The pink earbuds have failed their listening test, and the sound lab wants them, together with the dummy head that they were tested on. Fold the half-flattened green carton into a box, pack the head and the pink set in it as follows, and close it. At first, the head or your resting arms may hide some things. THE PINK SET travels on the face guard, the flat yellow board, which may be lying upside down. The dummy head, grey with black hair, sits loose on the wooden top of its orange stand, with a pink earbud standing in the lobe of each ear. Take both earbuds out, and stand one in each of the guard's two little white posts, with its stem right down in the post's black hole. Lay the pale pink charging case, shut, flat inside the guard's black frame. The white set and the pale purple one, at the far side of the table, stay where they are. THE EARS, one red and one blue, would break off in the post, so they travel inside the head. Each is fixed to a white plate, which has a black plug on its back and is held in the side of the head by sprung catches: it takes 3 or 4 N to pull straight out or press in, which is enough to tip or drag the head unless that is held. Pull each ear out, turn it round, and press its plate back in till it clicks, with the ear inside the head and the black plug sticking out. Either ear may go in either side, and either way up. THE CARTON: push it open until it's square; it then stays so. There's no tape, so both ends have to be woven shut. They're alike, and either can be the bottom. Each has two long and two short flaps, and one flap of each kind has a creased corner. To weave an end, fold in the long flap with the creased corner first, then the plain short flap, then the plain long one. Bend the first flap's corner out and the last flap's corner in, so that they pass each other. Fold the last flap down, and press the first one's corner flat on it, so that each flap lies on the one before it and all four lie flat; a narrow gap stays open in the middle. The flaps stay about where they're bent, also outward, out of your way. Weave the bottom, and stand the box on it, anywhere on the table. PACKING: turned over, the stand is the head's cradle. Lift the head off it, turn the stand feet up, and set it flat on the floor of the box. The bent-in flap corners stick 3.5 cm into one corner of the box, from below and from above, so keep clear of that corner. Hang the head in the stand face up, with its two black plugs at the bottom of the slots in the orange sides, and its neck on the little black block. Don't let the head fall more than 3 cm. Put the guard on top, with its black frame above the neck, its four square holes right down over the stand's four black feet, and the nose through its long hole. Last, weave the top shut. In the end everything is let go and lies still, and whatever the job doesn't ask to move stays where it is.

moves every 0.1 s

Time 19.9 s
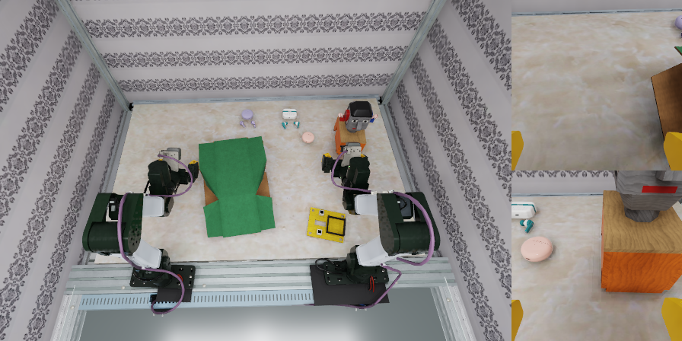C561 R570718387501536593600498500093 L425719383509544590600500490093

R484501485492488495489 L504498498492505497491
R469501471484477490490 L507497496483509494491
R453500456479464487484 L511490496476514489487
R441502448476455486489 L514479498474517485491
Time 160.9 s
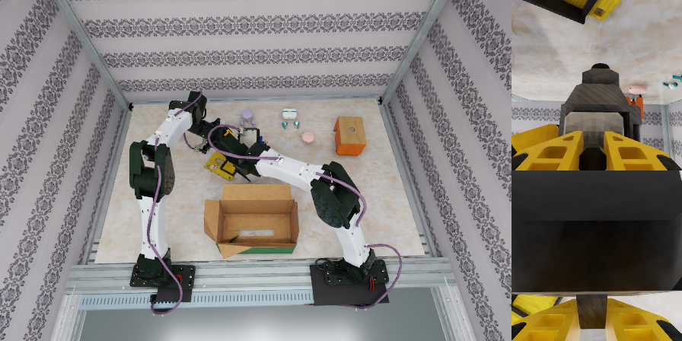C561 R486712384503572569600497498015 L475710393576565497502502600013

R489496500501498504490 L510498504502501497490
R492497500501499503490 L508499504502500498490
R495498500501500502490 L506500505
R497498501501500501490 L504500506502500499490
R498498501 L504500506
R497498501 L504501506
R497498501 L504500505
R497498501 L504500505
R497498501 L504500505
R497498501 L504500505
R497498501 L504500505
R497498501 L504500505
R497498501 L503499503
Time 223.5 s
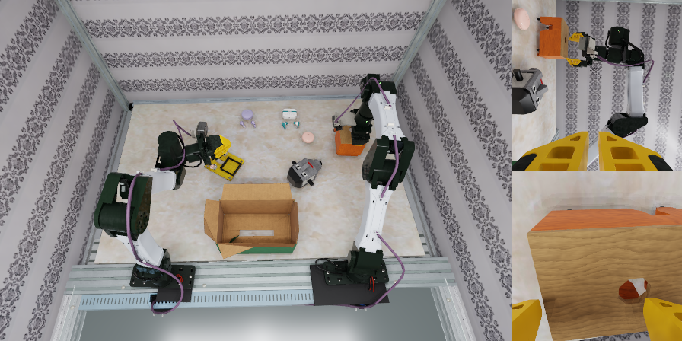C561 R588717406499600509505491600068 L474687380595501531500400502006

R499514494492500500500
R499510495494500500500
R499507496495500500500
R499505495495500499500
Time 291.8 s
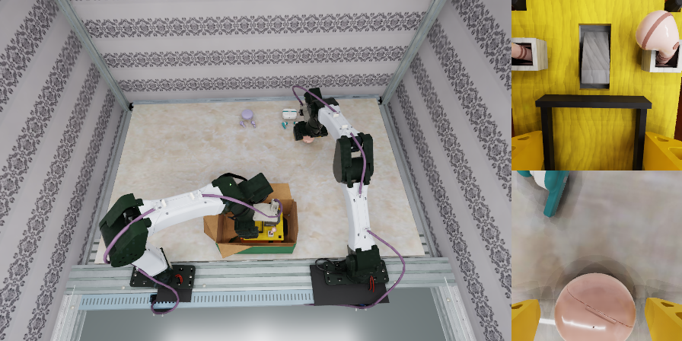C561 R546739420495597524598500520070 L494716322523597500498500400061

L499503500
R500500500500500500460 L499503500
R500500500500500500460 L499503500
R500500500500500500460 L499502499
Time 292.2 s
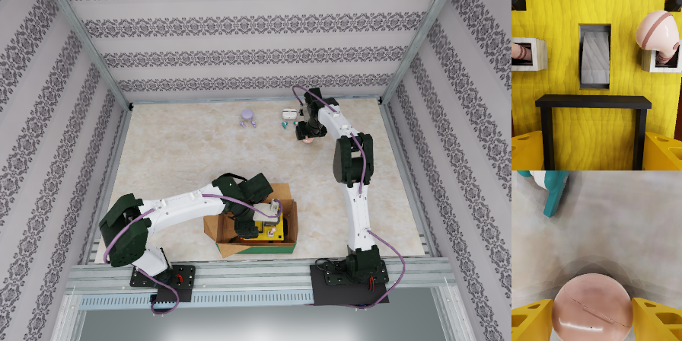C561 R546739420495597524598500520050 L494716322523597500498500400061

R500500500500500500460 L499502499
R500500500500500500460 L499502499
L499502500
L499502500500500501514
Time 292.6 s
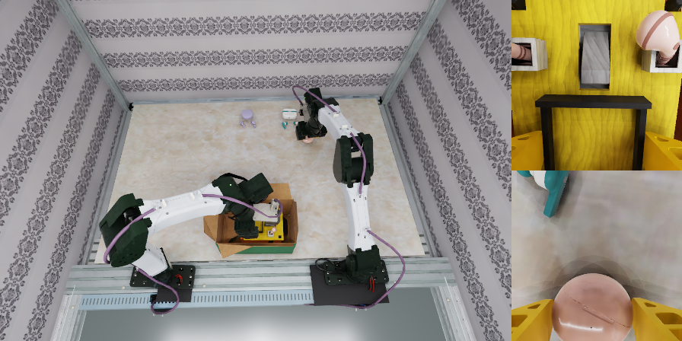C561 R546739420495597524598500520050 L494716322523597500498500400062

L499502499500500501508
L499502499500500501507
L498501499
L498501500
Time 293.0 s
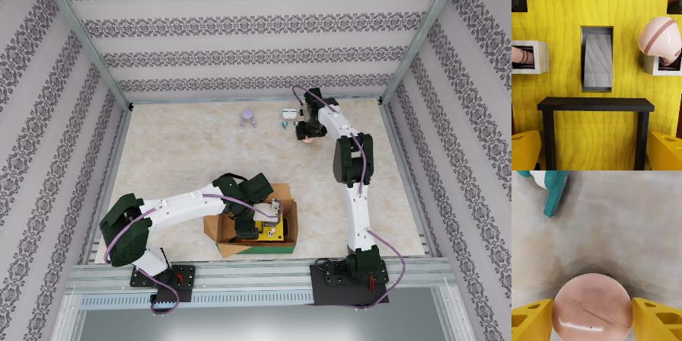C561 R546739420495597524598500520050 L495716322523597500498500400070

L498501500
L498501500
L498487500
L498473500
L498459500
L500445500
R500488500 L500433500
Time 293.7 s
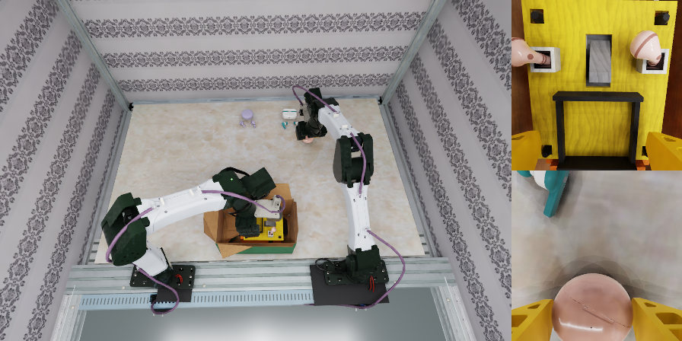C561 R546739420495597524598500520050 L495708323522598499498500400069

R500475500 L497427499
R496460496500499500490 L482429498500498497491
R494452490500497500490 L467436497498495496491
R486444468499492500490 L439455496498487491475
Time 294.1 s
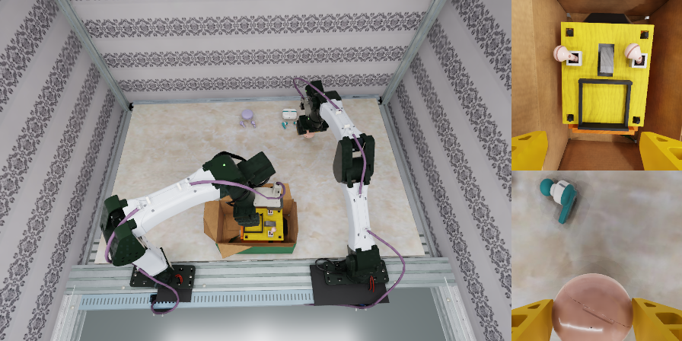C561 R546731421495597525598500520050 L495694325523597501500500400061

R477433450499487499490 L420461498499481484479
R467424437500482500490 L410467495502474478469
R461424433501478500490 L414473494504471476479
R462437429499476500490 L421479494508466477469
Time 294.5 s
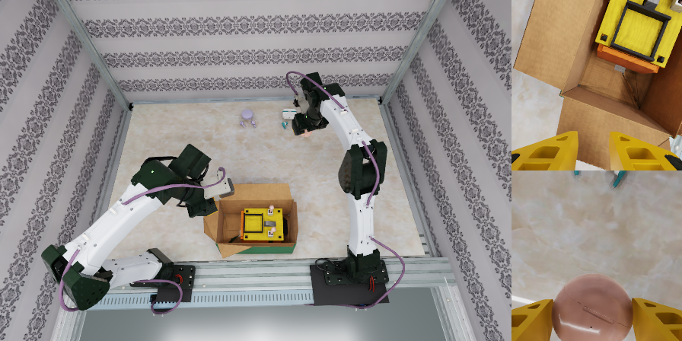C561 R537706403491596526594499535050 L461688328535592515538500408013

R465450425497475500490 L425482495510462478479
R466460421495473499490 L455483492509475483494
R465462419496471499490 L485483490507491489500
R463465416497469499490 L510485488504506492500
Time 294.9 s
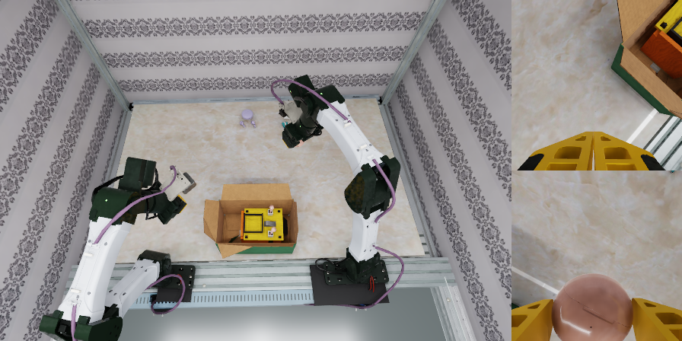C561 R526690380486597522581499559050 L443686328538586534566501425000

R462469414497467500490 L510488490503506494500
R463477412497464500490 L508489491503505495500
R463484412496462499490 L507489492503504495500
R464493412496460499490 L506490493503503496500
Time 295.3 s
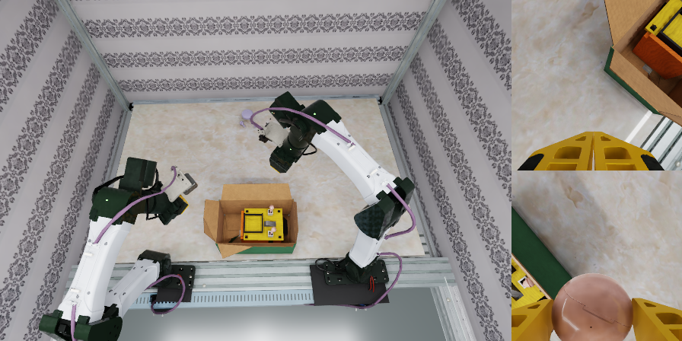C561 R513681353479596515554498584050 L445685328541585532564498423000

R463499412497459499490 L504491495503502497500
R465512415497459499490 L502492497503502498500
R465519418498459500490 L501493499
R471530442498469501490 L500495501
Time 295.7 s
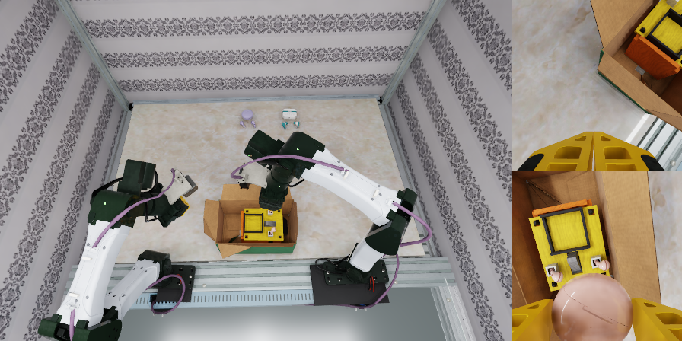C561 R503684325479598502513501599050 L446684326544584532562498421000

R472535466500479503490 L499495502
R474538488501490505490 L499496502
R474538499502495506490 L499497502
R472539501502497507490
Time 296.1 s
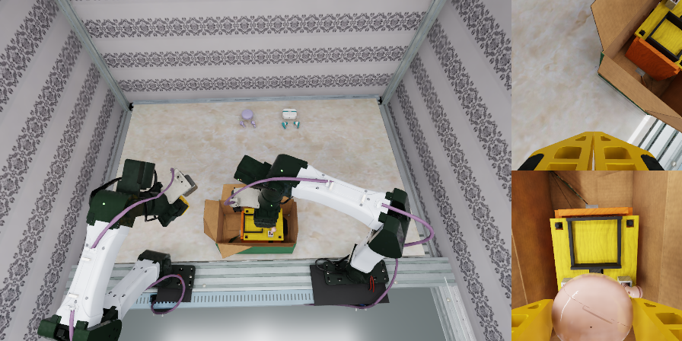C561 R499697319480598499502502600050 L446683326544584533561499421000

R471541501502497506490
R476531501501498505490
R481520501500499504490
R487511501500499503490
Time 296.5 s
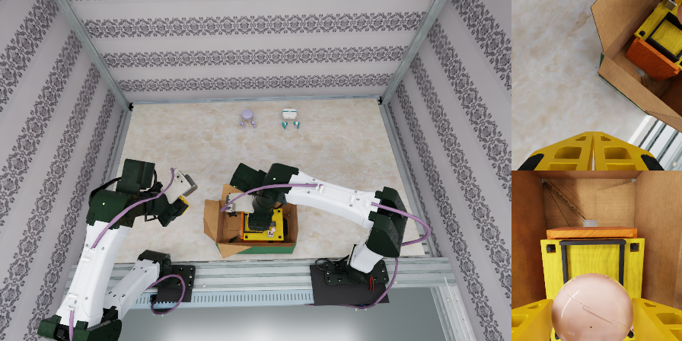C561 R495704320476597500500500600050 L446683326544583533561499421000

R491508499
R493509498
R494509498
R496509497
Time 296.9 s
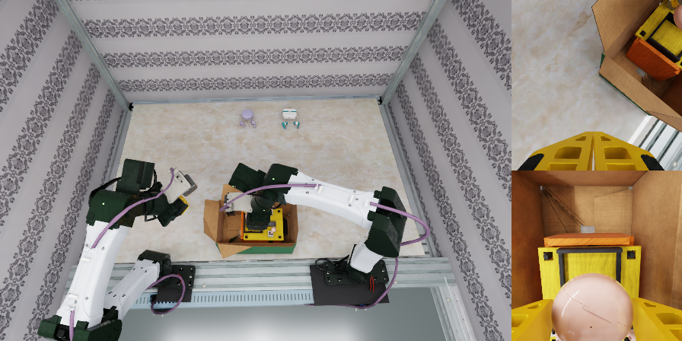C561 R493704320475597500500500600050 L446683326544583533562499421000

R497508497
R499504498
hold
hold
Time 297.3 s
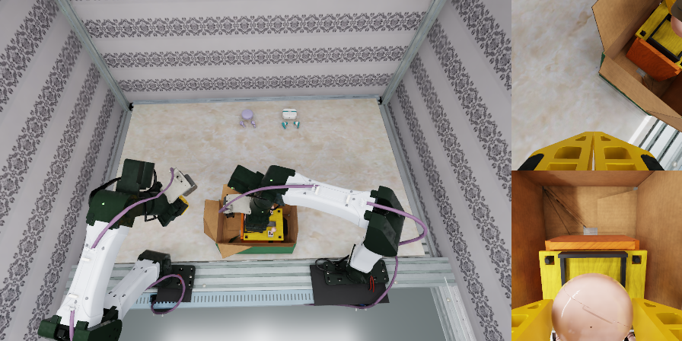C561 R493706320475597499499501600050 L446683326544583533562499421000

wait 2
R500502500
R500505500
R500504500
R500503500
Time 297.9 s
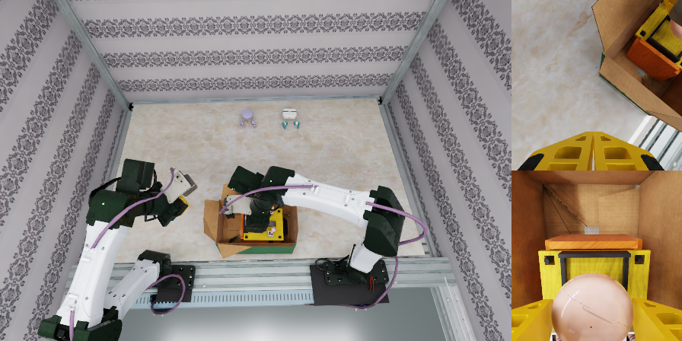C561 R493707320475597499499501600050 L446683326544583533562499421000

hold
hold
R499506500
R499511500
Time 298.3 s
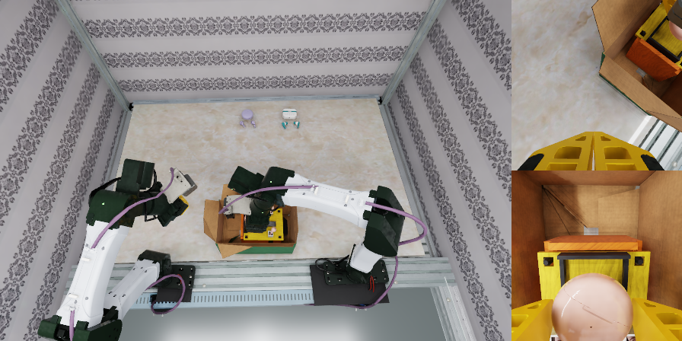C561 R493708320475597499499501600050 L446683326544583533562499421000

R500515500
R499514501
R497511501
R496508502
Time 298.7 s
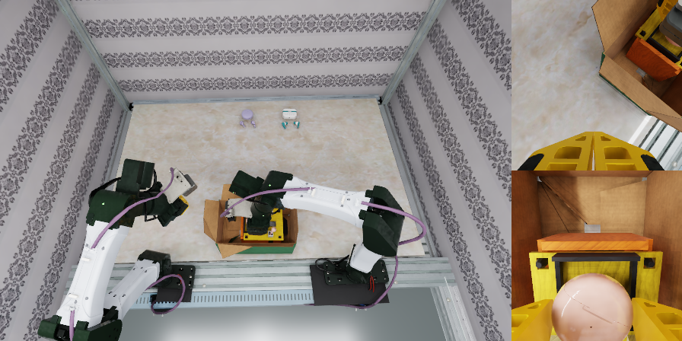C561 R493713319476597498499501600050 L446683326544583533562499421000

R496508502
R497506501
R498507501
R499507501
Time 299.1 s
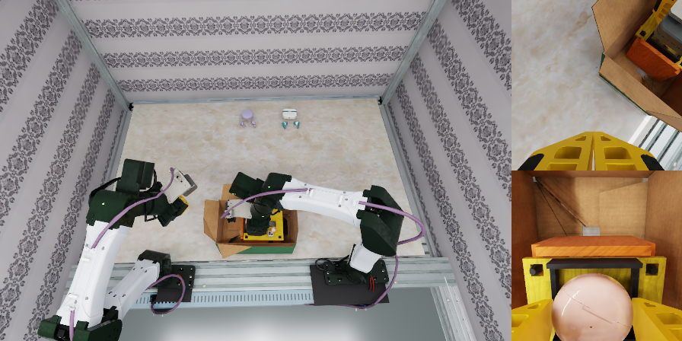C561 R493715319476597499499501600050 L446683326544583533562499421000

R499507501
R499505501
R498502501
hold
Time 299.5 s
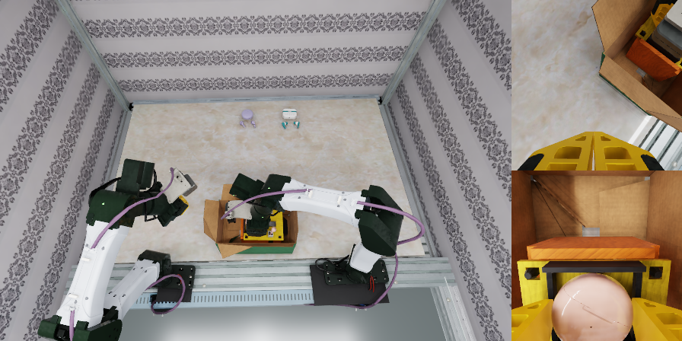C561 R493716320475597499499501600050 L446683326544583533562499421000

hold
hold
R500500500500500500514
R500500500500500500511
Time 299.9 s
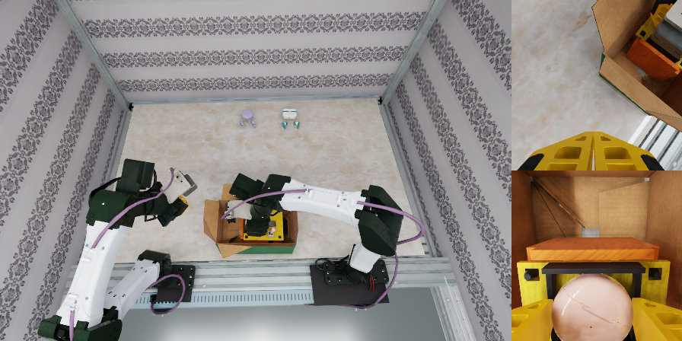C561 R493716320475597499499501600056 L446683326544583533562499421000

R500500500500500500509
hold
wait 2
R500488500
R500476500
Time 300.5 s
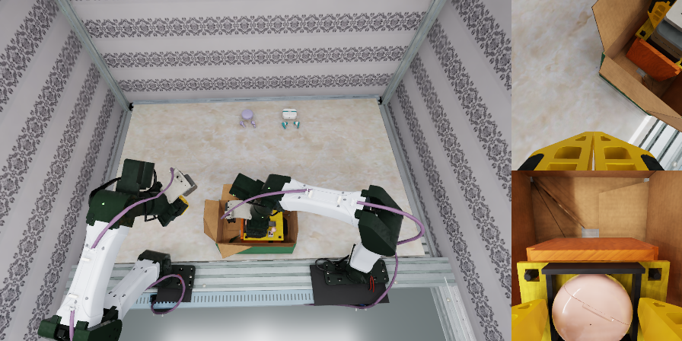C561 R492716320475597499499501600060 L446683326544583533562499421000

R500461500
R500449500
R503441499
R507438496
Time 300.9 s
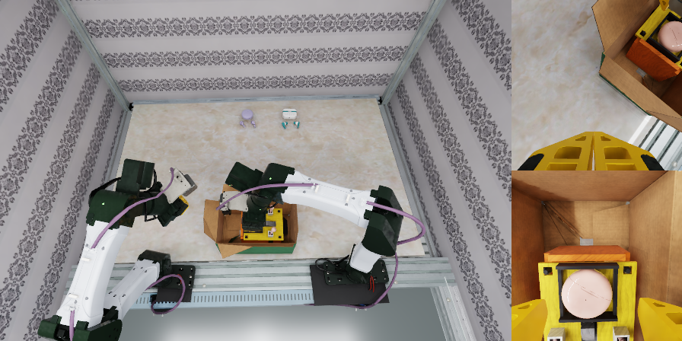C561 R489701321471596501499499600060 L446683326544583533562499421000

R510456495498500496500
R513480494498500495500
R515499493497500493500
R512502494497500494500
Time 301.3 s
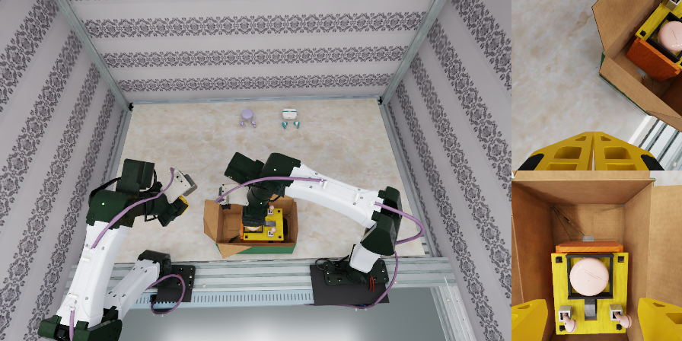C561 R490693321472596500499499600060 L446683326544583533562499421000

R508501496498500496500
R506500497499500497500
R504498498
R503498499
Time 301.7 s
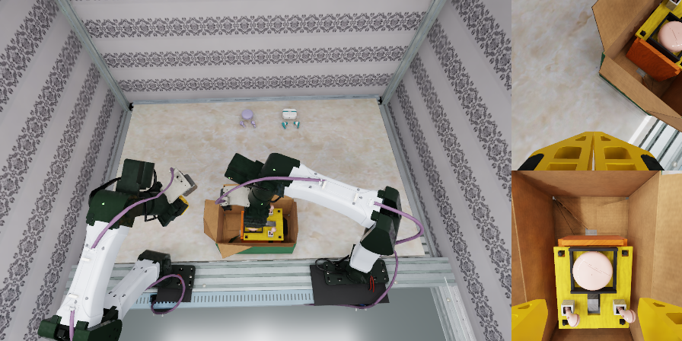C561 R492693320474597499499501600060 L446683326544583533562499421000

R501497500
R499497501
R498496501
R498496501
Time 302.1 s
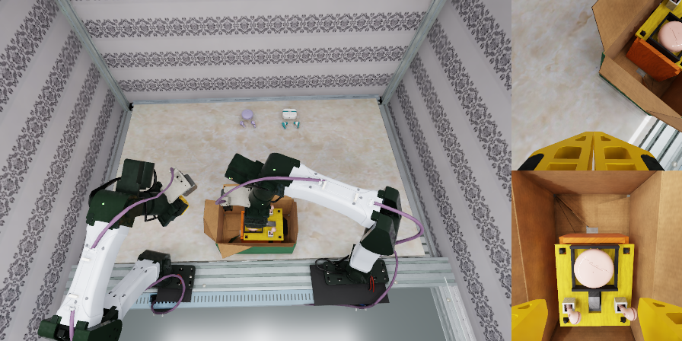C561 R492693320475597499499501600060 L446683326544583533562499421000

R498497501
hold
hold
hold
R505487478503503492460 L494496491493484496500
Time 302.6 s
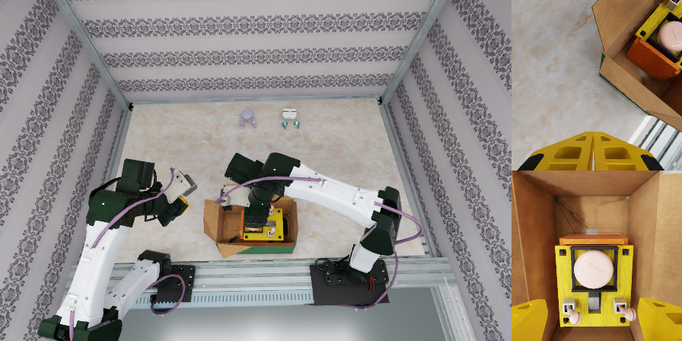C561 R492692319475597499499501600051 L446683326544584533562498422000

R510475455506505485460 L487493483486469492500
R521479436514507483460 L487492473479458488500
R536493433521510483479 L490494467474453486500
R550518448527513482494 L501501462470458486500
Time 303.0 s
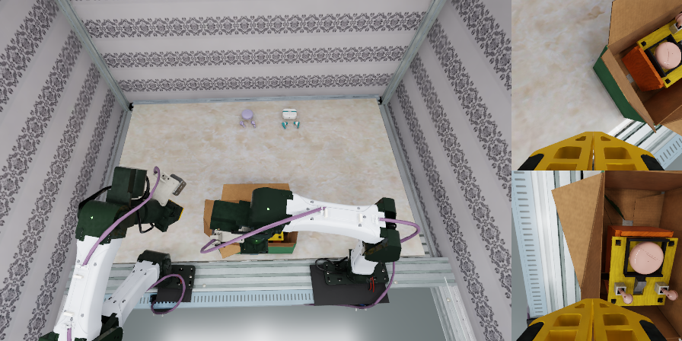C561 R493687294486599509495491599000 L444679319543583535583479448000

R552527464531514486500 L510506460467463486500
R543529485531513490500 L522513460465472489500
R531528497529511493500 L530515462465477492500
R520522506524509498500 L536519467468481496500
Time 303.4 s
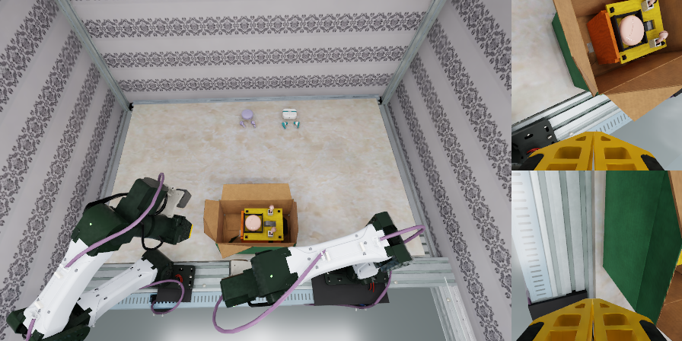C561 R505697282499595532497468595000 L453681304550586513584456470000

R515521510520506499500 L539523476471481501500
R509515511515504499500 L537524489478481503500
R504509512511503500500 L534521497485482503500
R501505512509502501500 L529518501491484502500
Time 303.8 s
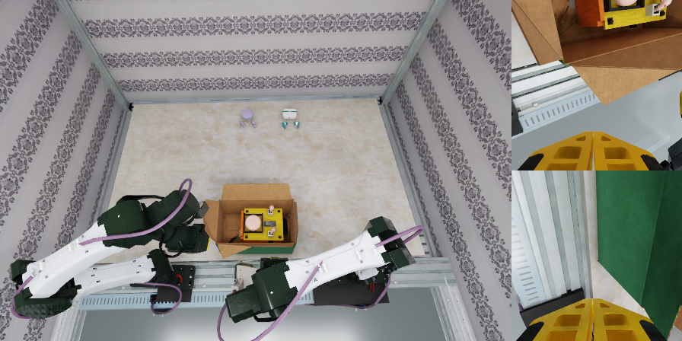C561 R508700282501591541501459591000 L463686297547588497587453488000

R502504511508501500500 L526518501494488501500
R503504510507500499500 L525528500497491502500
R503504510507500499500 L523537501499493502500
R503503508505499499500 L517530503500494502500
